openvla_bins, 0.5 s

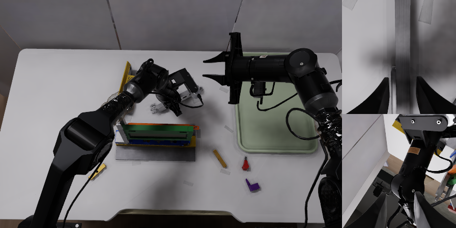R 95 -112 726, -76 -10 64, 2 98 17, 27. L 1 -49 976, 21 24 95, 48 82 -32, 27. Camera 929, 1 -37 -93

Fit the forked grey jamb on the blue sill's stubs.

128 128 128 128 128 128 70 129 130 134 128 128 128 67
